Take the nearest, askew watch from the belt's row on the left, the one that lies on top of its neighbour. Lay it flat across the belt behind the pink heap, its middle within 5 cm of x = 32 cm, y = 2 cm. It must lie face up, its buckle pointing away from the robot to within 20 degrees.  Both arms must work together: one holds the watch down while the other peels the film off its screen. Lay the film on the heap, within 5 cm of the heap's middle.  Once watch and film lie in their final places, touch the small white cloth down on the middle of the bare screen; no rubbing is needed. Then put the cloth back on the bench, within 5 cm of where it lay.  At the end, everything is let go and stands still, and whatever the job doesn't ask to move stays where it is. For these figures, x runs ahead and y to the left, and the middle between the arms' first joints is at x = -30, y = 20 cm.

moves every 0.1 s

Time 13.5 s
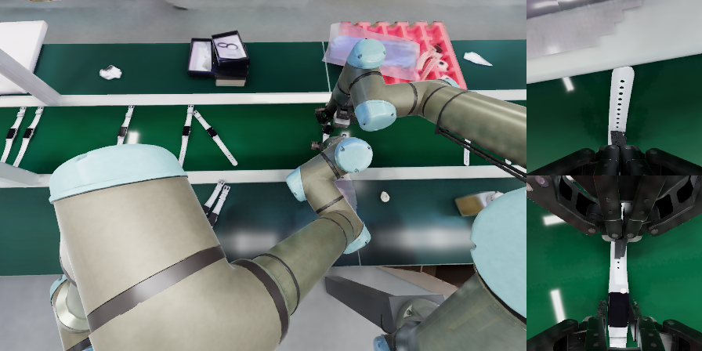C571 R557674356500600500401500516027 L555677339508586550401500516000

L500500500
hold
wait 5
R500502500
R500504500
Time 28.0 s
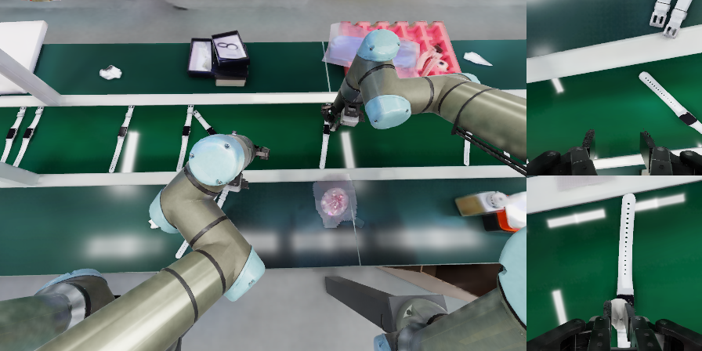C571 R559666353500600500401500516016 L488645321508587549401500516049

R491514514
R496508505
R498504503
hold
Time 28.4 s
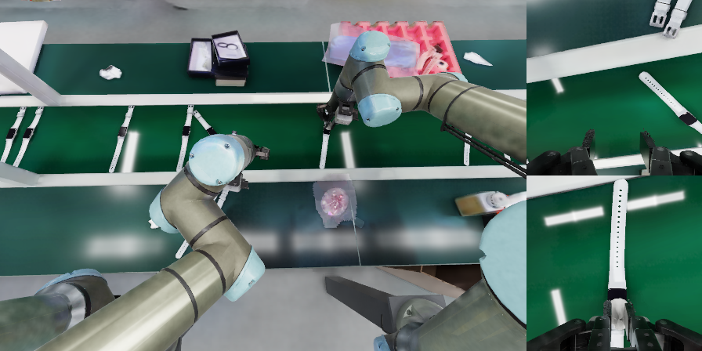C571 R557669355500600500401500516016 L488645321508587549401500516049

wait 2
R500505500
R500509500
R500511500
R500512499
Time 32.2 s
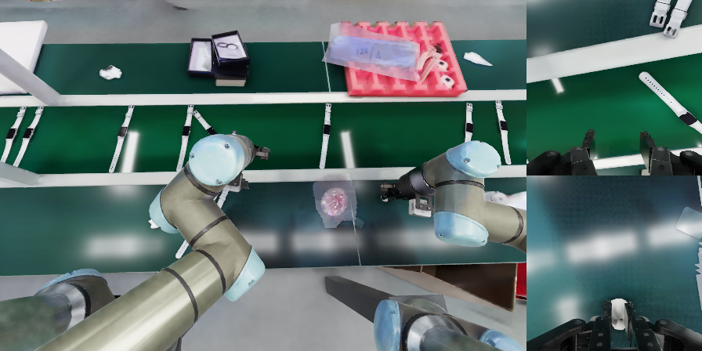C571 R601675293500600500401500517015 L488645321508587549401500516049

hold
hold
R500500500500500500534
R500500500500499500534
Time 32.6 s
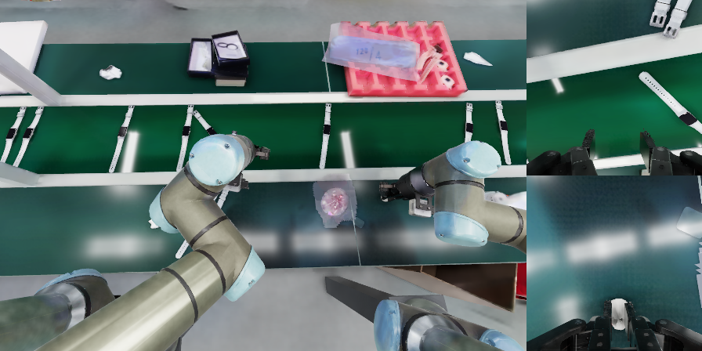C571 R601675293500600500401500516020 L488645321508587549401500516049

R500500500500499500534
R500500500500500500525
R500490500500500500513
R500481500
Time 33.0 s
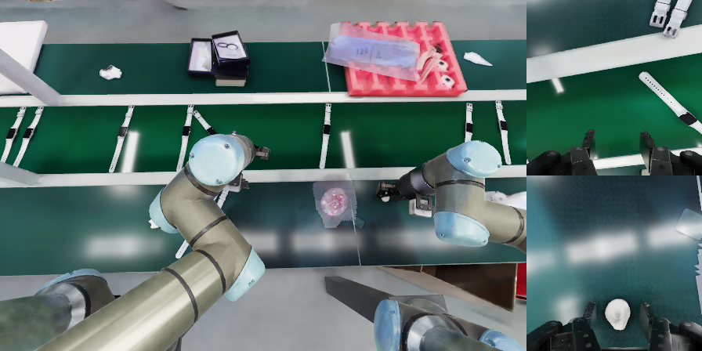C571 R601674292500600499401500516049 L488645321508587549401500516049

R500465501
R500458501
R500457501
R500464501
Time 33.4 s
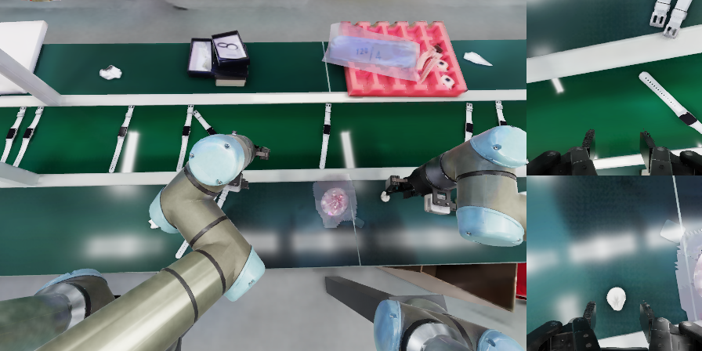C571 R601660292500600499401500516049 L488645321508587549401500516049

R500474501
R500481501
R500491501
R500496501
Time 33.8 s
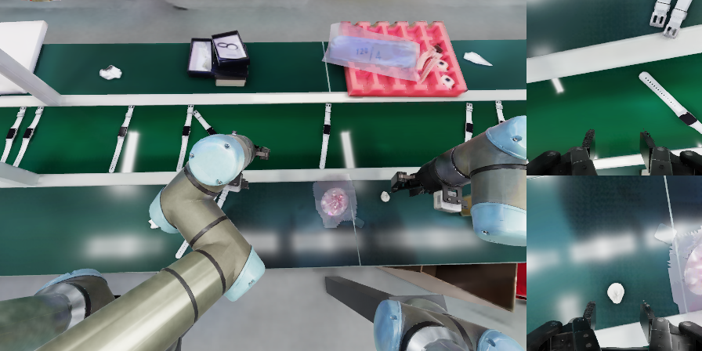C571 R601654293500600500401500516049 L488645321508587549401500516049

hold
hold
hold
hold
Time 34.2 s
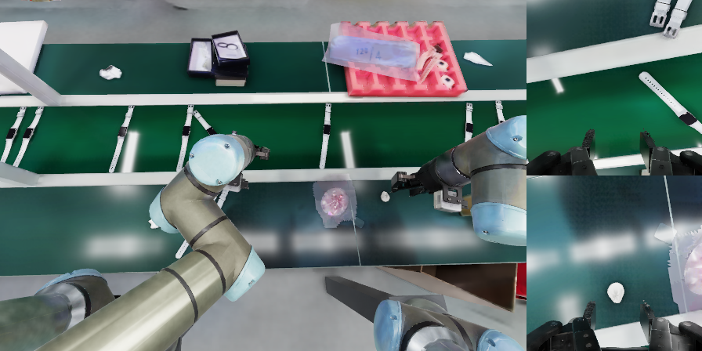C571 R601654293500600500401500516049 L488645321508587549401500516049

hold
hold
hold
hold
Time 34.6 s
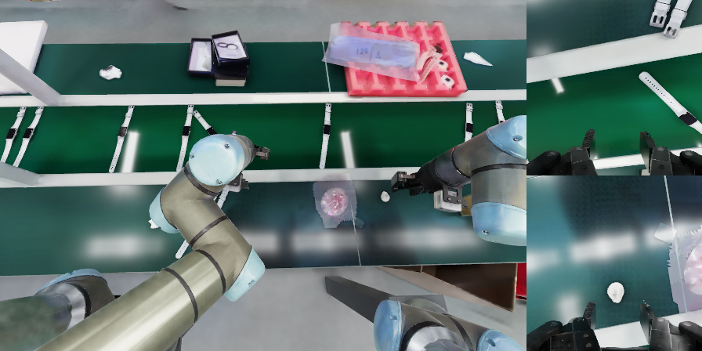C571 R601654293500600500401500516049 L488645321508587549401500516049

hold
hold
hold
hold
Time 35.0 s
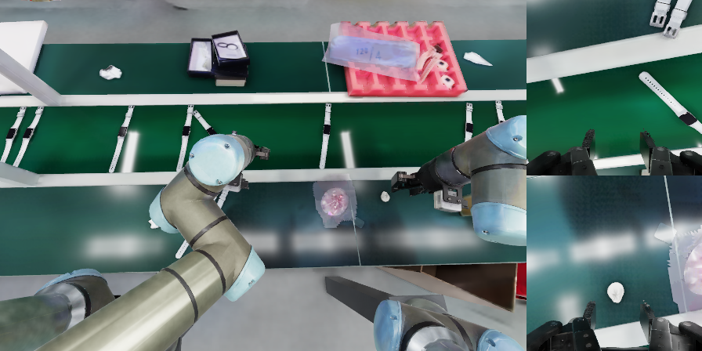C571 R601654293500600500401500516049 L488645321508587549401500516049

done
